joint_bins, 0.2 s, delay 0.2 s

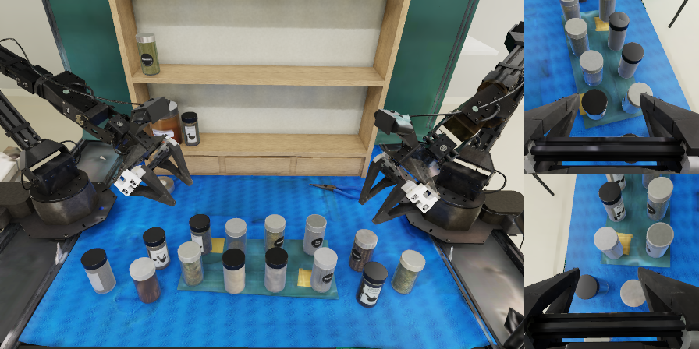R joints 42 -33 53 -30 33 61, -156 -205 188, -21 66 -73, 98 9 -20, 62. L joints -21 -32 55 5 16 -11, -111 156 188, -25 -73 -64, -96 27 7, 62. Camera -621 5 603, 81 -1 -59, 0 -100 2

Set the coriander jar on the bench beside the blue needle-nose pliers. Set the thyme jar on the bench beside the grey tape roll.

141 148 112 131 150 158 255 122 142 113 130 149 121 253
